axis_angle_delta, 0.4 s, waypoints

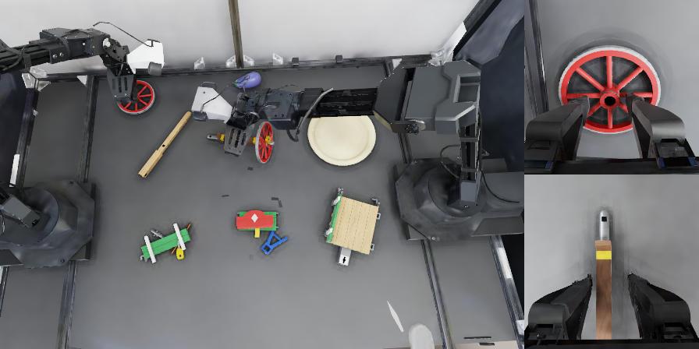R 199 29 33, 14 33 -94, 96 -28 4, 35. L 346 292 29, 1 -1 -100, -99 -10 -1, 37. Camera -162 -30 810, 31 -1 -95, -6 -100 -1

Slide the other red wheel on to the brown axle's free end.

right position: -0.6 0.3 -0.7; rotation: -0.85 0.22 0.49 0.7; gripper: 3.6
left position: -0.3 0.1 -0.2; rotation: 0.31 0.89 0.34 0.3; gripper: 3.8
